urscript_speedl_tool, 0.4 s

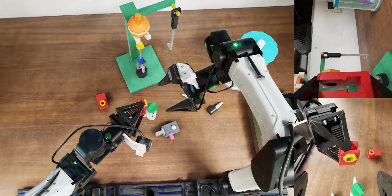R 45 620 246, -86 46 -22, -24 1 97, 78. L -28 676 227, 68 12 72, -3 99 -14, 54. Camera 890, -1 93 36, 100 1 0

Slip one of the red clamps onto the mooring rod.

speedl(in_tool([0.000, 0.000, 0.000, 0.00, 0.00, 0.00]), a=5) # right
rq_move(43) # right
speedl(in_tool([0.025, -0.011, 0.008, 0.03, 0.08, 0.10]), a=5) # left
rq_move(218) # left
